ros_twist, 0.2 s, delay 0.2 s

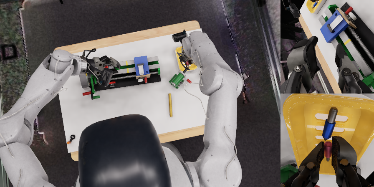R 472 -360 19, -1 0 -100, 12 -99 0, 11. L 453 -7 213, -9 -84 -53, -63 46 -62, 24. Camera 155 -49 1361, 14 -3 -99, -20 -98 0

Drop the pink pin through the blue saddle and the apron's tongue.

right_twist: {linear: {x: -0.001, y: 0.005, z: 0.066}, angular: {x: 0.00, y: 0.00, z: 0.00}}
right_gripper: {position: 0.000}
left_twist: {linear: {x: 0.000, y: 0.000, z: 0.000}, angular: {x: 0.00, y: 0.00, z: 0.00}}
left_gripper: {position: 0.025}
